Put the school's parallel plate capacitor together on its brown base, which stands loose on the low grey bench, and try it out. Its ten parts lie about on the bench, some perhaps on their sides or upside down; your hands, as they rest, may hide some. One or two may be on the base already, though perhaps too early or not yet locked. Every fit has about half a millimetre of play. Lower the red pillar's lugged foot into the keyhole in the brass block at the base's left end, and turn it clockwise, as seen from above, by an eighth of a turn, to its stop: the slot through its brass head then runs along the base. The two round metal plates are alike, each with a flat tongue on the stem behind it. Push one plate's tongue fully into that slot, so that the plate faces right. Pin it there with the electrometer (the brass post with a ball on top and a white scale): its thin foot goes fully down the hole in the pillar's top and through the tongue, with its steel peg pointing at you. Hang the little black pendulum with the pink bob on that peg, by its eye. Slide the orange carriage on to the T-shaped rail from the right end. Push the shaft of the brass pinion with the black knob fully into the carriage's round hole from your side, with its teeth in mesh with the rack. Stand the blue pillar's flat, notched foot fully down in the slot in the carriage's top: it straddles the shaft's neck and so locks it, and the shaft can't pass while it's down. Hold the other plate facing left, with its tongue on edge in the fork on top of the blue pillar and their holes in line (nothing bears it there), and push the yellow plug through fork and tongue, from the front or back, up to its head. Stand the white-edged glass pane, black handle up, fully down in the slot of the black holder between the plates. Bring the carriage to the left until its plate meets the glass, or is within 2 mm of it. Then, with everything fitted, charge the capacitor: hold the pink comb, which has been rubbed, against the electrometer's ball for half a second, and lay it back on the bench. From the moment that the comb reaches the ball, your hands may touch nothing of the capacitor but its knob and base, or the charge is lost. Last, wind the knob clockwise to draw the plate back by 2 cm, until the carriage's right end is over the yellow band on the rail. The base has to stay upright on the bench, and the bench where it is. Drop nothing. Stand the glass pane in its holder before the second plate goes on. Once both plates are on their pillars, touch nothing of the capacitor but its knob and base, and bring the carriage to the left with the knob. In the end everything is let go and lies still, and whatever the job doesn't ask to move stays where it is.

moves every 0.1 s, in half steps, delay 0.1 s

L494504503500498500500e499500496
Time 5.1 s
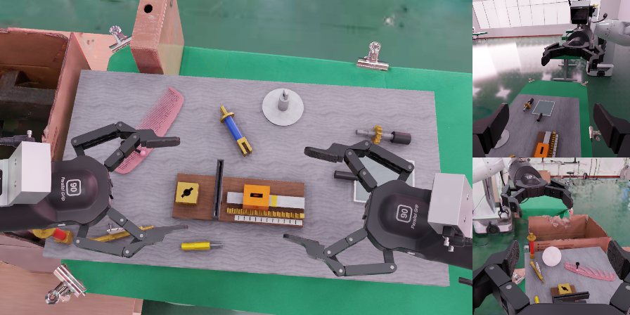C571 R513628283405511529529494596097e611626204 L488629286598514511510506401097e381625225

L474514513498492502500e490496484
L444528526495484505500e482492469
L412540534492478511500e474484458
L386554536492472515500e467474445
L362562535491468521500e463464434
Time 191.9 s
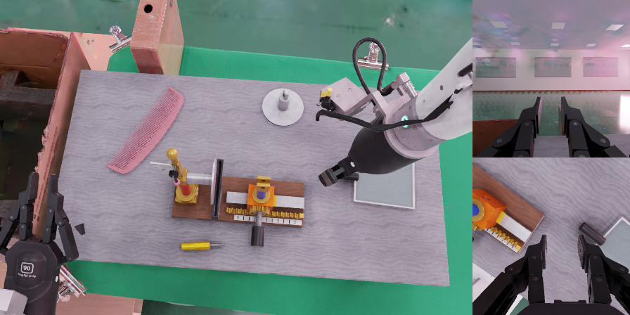C571 R541689306483598509585510551036e574569251 L430660299513465593599500486024e401654181

R512506504504466484500
R513506506504468484500
R508504499501482490500
R503502496500494498500
hold
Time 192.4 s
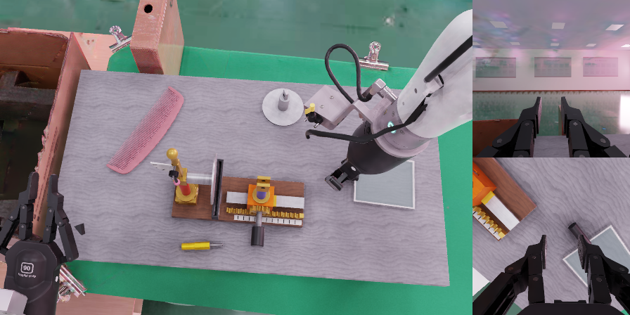C571 R544690307491599509572500570036e570568253 L430660299513465593599500486024e401654181

hold
hold
hold
R504502503501486492500
R512504504502472486500
R514506504502466484500
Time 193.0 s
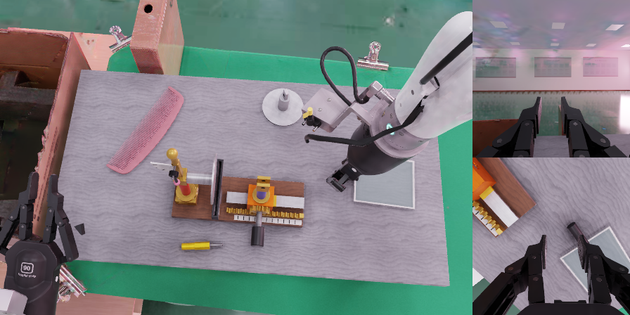C571 R544691307494599509566497575036e569568253 L430660299513465593599500486024e401654181

R518506503502466484500
R514506502500466484500
R514506504500466484500
R516508502500468484500
R516508500498468484500
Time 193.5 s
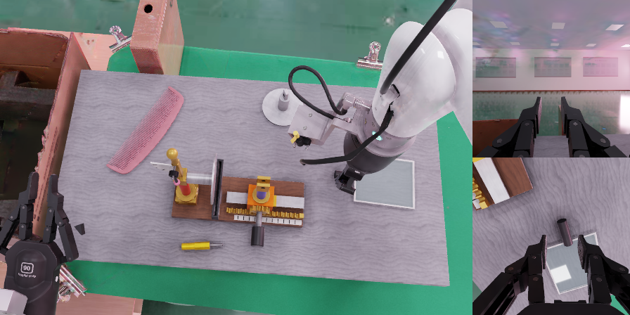C571 R548691309505599511538488592036e563568255 L430660299513465593599500486024e401654181

R514508502498466484500
R516508500498466484500
R510506499499480490500
hold
hold
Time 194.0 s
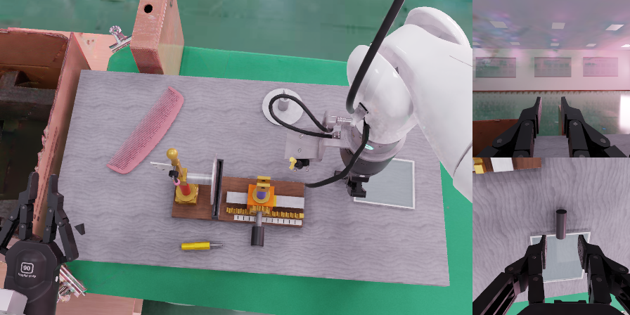C571 R550693309514598512513486598036e558568256 L430660299513465593599500486024e401654181

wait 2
R502520502
R503542506
R505550505
R505544507
R503532505
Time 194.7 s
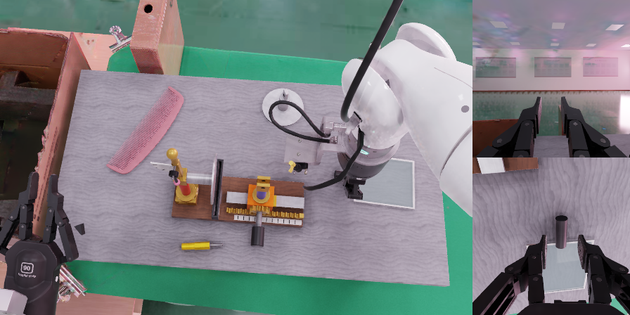C571 R551700311514598512514486598036e558573257 L430660299513465593599500486024e401654181

R502524502
R502512502500500500464
R502504500500500500464
R500500500500500500477
R500502500500500500486
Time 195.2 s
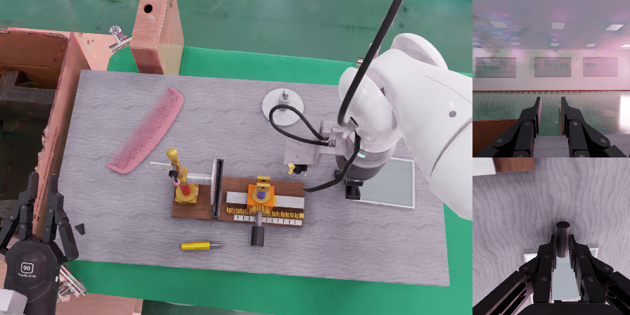C571 R551704311514598512514486598015e558575258 L430660299513465593599500486024e401654181

R500502500500500500486
R502500500500500500486
R500484500
R500466500
R500456498
R501456496
R501474496
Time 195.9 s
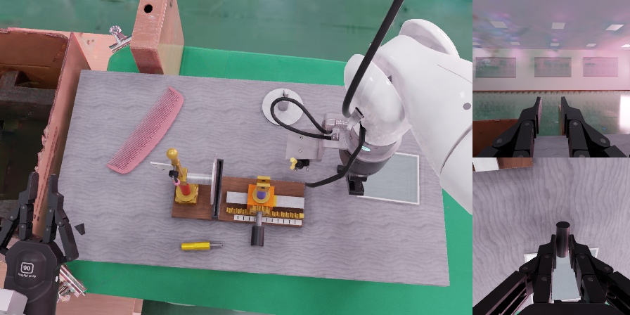C571 R552697311514598513513485598015e558572257 L430660299513465593599500486024e401654181

R498492498
hold
hold
R490452497499500508490
R482406496500500514490
R476382501503502521490
